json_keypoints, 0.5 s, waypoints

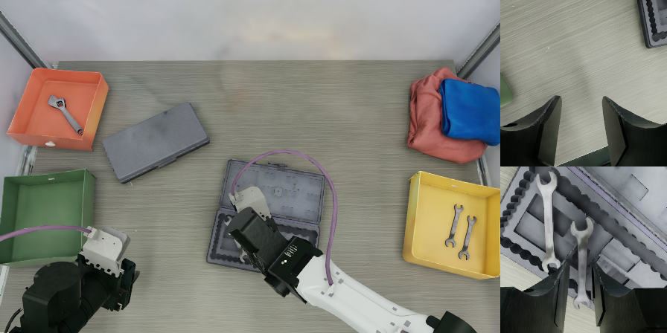R 273 -20 52, 44 25 -86, 47 -88 -1, 21. L 211 238 134, 68 -27 -68, -37 -93 0, 45. Camera 135 -7 863, 37 1 -93, 1 -100 0
{"right": {"points": [219.4, -49.3, 155.3, 263.0, -1.7, 52.0, 282.1, -37.9, 51.5]}, "left": {"points": [129.3, 270.0, 215.5, 198.7, 207.4, 133.5, 222.8, 267.7, 133.6]}}

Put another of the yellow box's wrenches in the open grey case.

{"right": {"points": [224.0, -42.2, 165.3, 278.5, 1.9, 67.1, 289.9, -20.2, 66.7]}, "left": {"points": [129.1, 270.0, 215.4, 198.7, 207.6, 133.5, 222.7, 267.5, 133.7]}}
